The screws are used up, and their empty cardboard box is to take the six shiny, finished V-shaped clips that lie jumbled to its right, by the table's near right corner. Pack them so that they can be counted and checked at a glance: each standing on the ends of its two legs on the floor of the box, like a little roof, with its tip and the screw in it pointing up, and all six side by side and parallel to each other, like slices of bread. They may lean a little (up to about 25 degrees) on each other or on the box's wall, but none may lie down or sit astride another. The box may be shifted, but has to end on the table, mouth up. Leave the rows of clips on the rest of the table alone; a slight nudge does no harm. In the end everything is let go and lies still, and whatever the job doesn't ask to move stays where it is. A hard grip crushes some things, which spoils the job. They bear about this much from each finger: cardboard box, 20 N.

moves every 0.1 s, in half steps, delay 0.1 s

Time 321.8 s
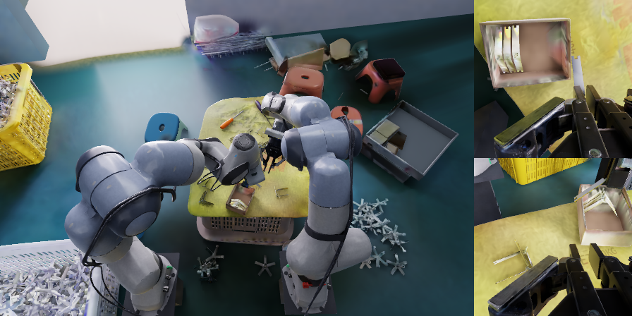C558 R535774403468559426408500540019e560659361 L517766388512599511541485590010e435637317

R571522457539570398500 L445482474495476489500
R572520460542576403500 L447482474495476489500
R572520462547582412500 L447484474495476489500
R570520465552586418500 L447484474495476491500
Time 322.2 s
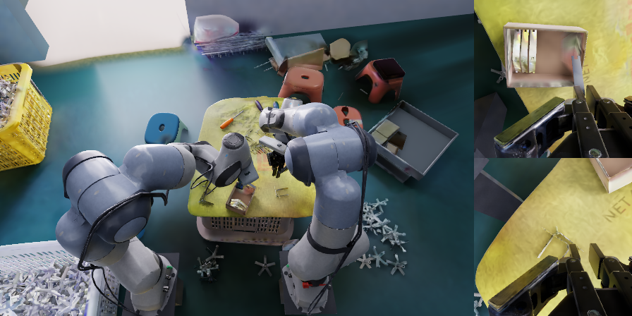C558 R547778399487585448438534571019e559645343 L510765385514599508531488594010e431635314

R559530470552578435500 L449484477497478492500
R550540473550570446500 L453484477497480492500
R529550482535548469500 L460484480497482493500
R516556490520528485500 L466486481499484494500
